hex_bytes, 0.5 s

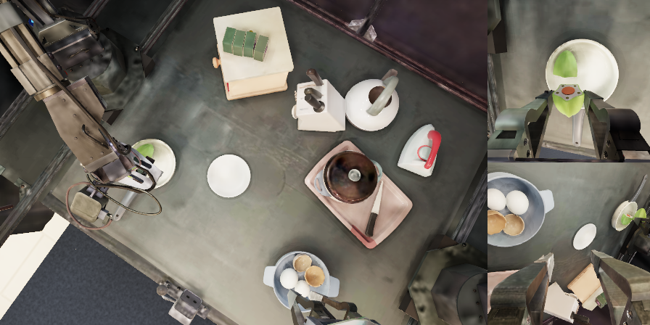R 97 540 -132, -48 82 31, -81 -55 20, 41. L -230 650 110, -13 99 7, 88 15 -46, 36. Camera 726, 0 99 17, 100 0 0

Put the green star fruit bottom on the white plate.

80080080080080080055C8078577EE80080080080E
